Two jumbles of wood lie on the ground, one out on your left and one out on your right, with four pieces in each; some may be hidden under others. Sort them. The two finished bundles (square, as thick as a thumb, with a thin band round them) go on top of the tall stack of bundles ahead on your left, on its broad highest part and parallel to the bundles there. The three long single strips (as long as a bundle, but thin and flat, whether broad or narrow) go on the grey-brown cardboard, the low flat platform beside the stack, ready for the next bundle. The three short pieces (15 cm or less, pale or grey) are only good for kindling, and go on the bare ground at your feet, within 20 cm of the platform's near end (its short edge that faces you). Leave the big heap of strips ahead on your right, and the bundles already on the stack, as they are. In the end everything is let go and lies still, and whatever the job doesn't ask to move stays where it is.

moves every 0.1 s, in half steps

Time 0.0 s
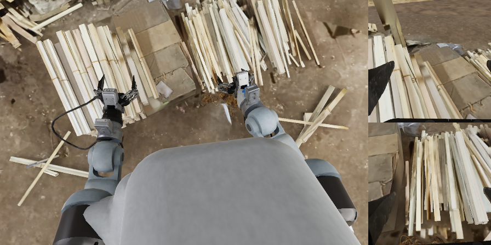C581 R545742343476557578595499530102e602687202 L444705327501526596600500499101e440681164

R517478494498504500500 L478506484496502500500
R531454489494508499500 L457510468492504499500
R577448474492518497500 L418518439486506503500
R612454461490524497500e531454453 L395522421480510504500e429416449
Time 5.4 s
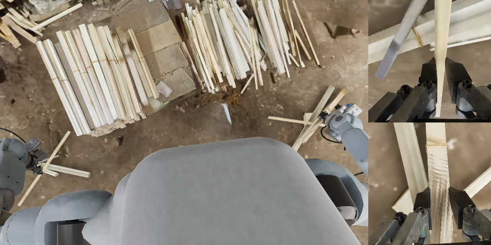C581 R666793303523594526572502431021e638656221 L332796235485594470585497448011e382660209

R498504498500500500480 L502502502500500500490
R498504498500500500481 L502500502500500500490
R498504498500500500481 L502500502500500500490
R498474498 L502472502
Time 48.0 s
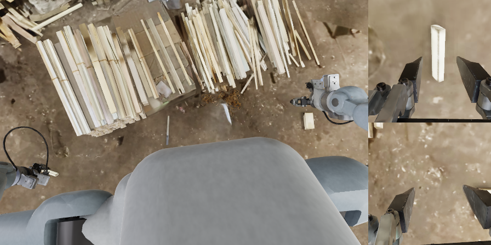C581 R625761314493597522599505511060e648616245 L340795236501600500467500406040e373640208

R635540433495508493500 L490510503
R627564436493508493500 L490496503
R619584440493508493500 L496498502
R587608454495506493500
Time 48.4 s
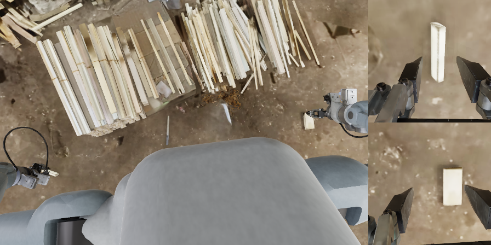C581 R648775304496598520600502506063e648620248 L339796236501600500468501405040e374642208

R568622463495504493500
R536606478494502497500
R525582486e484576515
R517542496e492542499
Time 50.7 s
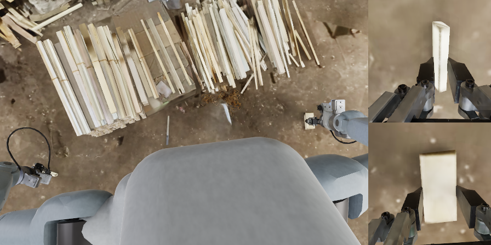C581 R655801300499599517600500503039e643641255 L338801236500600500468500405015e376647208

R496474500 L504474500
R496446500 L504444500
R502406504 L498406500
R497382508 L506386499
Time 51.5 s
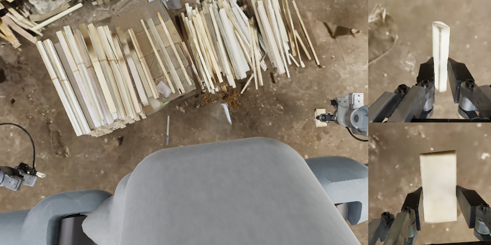C581 R655775300499599517600500503039e648619247 L338775237500600500468500405015e370619211

R498498502 L506502497
hold
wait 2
R474488503 L528500505
R449480505500498500490 L555498510500504500490
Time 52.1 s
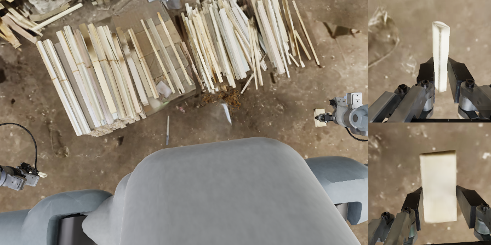C581 R652774300500599517600500503039e648618247 L341775237499600501468500405014e370618211

R405468509502494504490 L603498516500510496490
R376458510502492504490 L633498521502514496490
R356450510499492506490 L652498525502518496490
R350448511499490506490 L659496522503520494490
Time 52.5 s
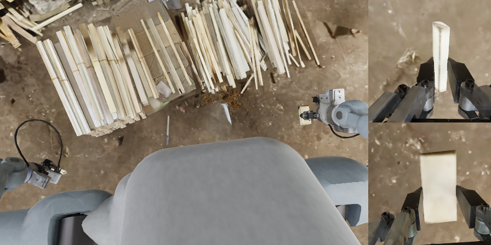C581 R629766301498599516600501508039e648614244 L364775242500600502459502409014e370614212

R354448512501490506490 L658496528503520494490
R354450510501490508490 L654496531503520494490
R354450510501488506490 L657496540505522494490
R354448512501488506490 L652496543507522495490
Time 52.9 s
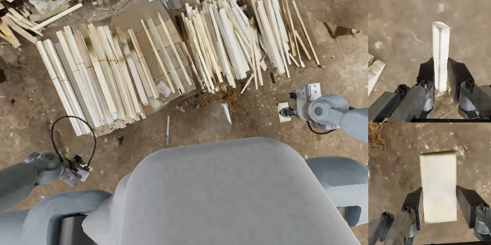C581 R603756303494599516599504514039e648615245 L393775247502600503445503416014e370620211

R348448509499488508490 L652498547507522495490
R354448512499488508490 L648500549505524494490
R352452511501486508490 L647502557505524492490
R354456512501486506490 L643504561507522495490
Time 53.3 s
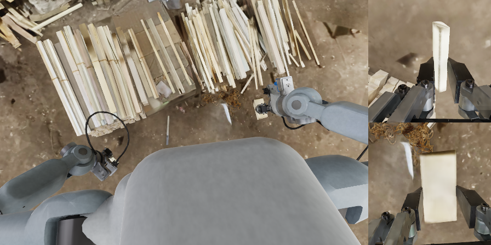C581 R578748304490598515597507521039e647622250 L419776254505600504433506426014e372635207

R350470509499486506490 L638506564507522495490
R350482513501488506490e462612562 L640508562505524494490
R354514510501488506490e447624565 L632512569505522494490e563634512
R359540504499490508490 L629514573505522494490e574628525
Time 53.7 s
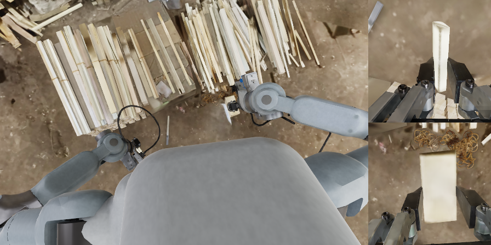C581 R545746306484598514595511531039e638646264 L450778268509599506421511440014e384663209

R389580503497490506490 L619518580504520496490
R413606503498490504490 L618522584502520496490
R446632497496492502490 L614526584502518498490
R462642494496494502490 L612528584504516498490
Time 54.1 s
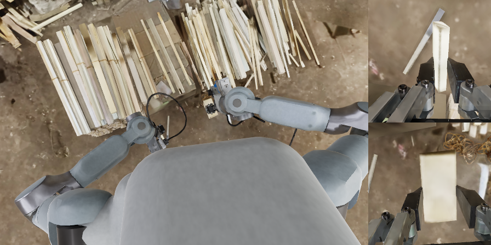C581 R527766308479597512591515538039e625664272 L475782283513599507414514452014e401684220

R488650495494496499490e450546521 L607542577502516498490
R499648494496494500490e452540521 L599556574500514498490
R510624501 L559572550500508500490
R510600497 L524580524500506502490
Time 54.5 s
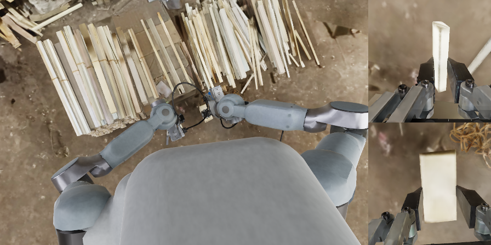C581 R526792308478597510590516541039e617672275 L493793296516598507410517460014e417694233

R507568495 L494566503
R506546497 L494542501
R502522498498500500519e490498517 L494520503500498502519
R502510498498500500519e494490520 L496508502500500502519
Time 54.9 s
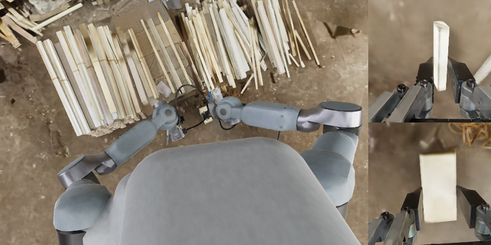C581 R526800307479597509590516540045e613675276 L493801295515599506410516460022e420695234

R502504500500500500517 L498502502502500500516
R500502500500500500506 L498502502502500500505
hold
hold
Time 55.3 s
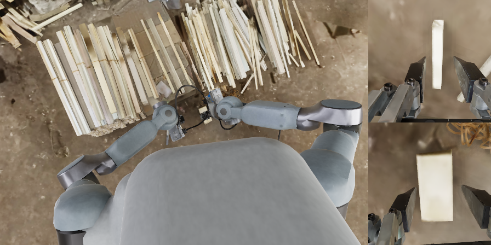C581 R527800307479597509590516540057e614673277 L493801296515599507410516460032e419695234

hold
R498472498 L498470500
R500442498 L498440500
R525406513 L502396502
R548386521 L500368498
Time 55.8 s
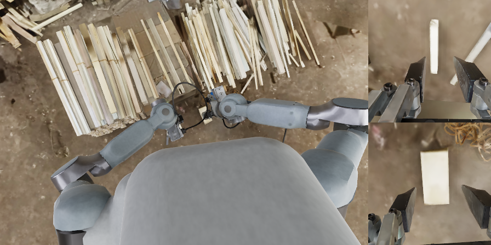C581 R530788307479597508590516540057e620667276 L491787294513599505410514460032e415693233

R577386534 L495358491
R587394535 L490364483
R595408536e569398477 L486396479e449464507
R593414535e559400474 L488422481e450462515
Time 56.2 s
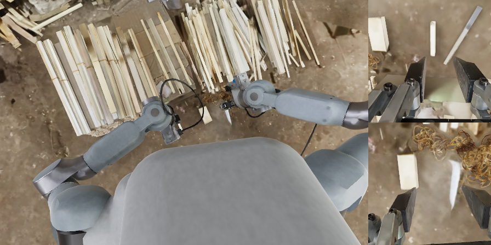C581 R548768313478597509590516540057e634649272 L488765290514599506410515459032e406688232

R574434527 L491460493
R556452520 L500484502
R525476509
R509490507 Le492490515
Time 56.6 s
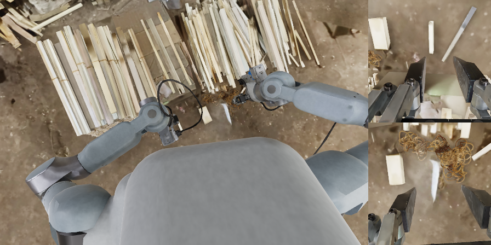C581 R558760317479597509590516540057e639640268 L487761289515599506410516460032e403685233

Le492492515
L500498504
hold
hold
hold
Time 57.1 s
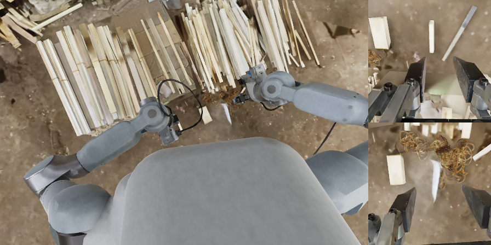C581 R557760317479597509590516540057e639640268 L487761289515599507410516460032e402684234

hold
hold
hold
hold
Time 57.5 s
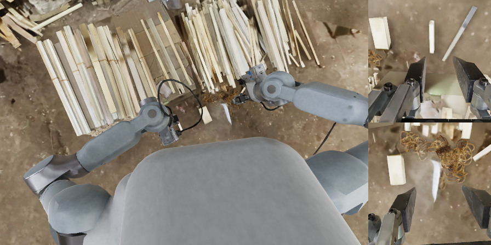C581 R557760317478597509590516540057e639640268 L487761289515599507410516460032e402684234

hold
hold
hold
hold
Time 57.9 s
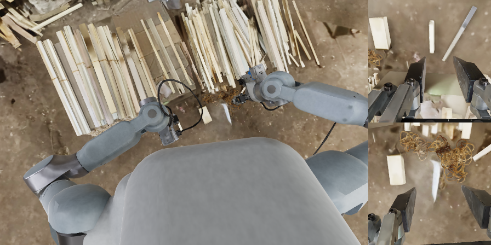C581 R557760317479597509590516540057e639640268 L487761289515599507410516460032e402684234

hold
hold
hold
hold
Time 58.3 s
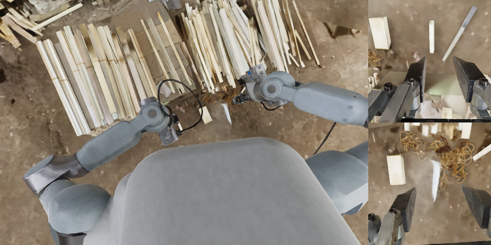C581 R557760317479597509590516540057e639640268 L487761289515599507410516460032e402684234

done
